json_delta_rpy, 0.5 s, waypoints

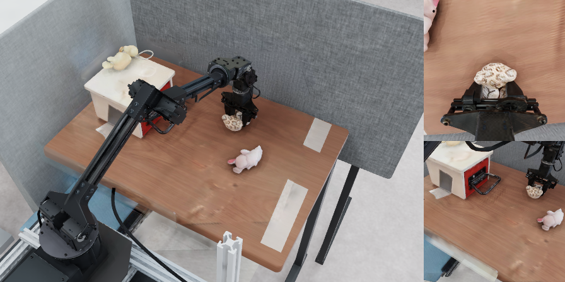R 477 -59 23, 1 0 -100, 6 100 0, 34. Camera -207 -427 835, 55 35 -76, 54 -84 0

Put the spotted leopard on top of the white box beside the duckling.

{"arm": {"position": {"x": -10.2, "y": 29.4, "z": 48.9}, "rotation": {"roll": 0.0, "pitch": -0.1, "yaw": -0.1}, "grip": 0.00}}
